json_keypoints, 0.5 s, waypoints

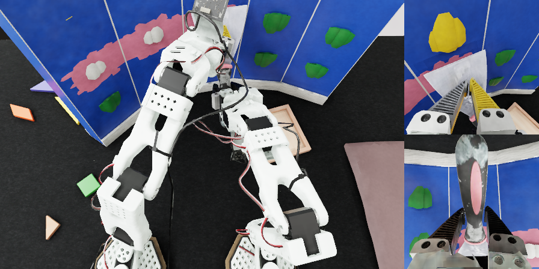R 282 -49 144, 81 17 -56, -19 98 2, 20. L 310 -49 243, 84 -40 -37, -44 -90 -2, 0. Camera -12 3 573, 42 -3 -91, -1 -100 2
{"right": {"points": [184.5, -69.4, 210.6, 285.7, -68.3, 143.1, 278.1, -29.3, 144.1]}, "left": {"points": [209.0, -0.9, 287.0, 305.2, -58.3, 242.8, 314.0, -40.4, 243.2]}}

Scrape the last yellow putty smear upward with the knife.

{"right": {"points": [192.0, -68.5, 210.5, 290.6, -57.8, 142.1, 286.7, -38.2, 142.6]}, "left": {"points": [222.3, 4.3, 281.8, 318.8, -52.8, 237.9, 327.5, -34.8, 238.2]}}
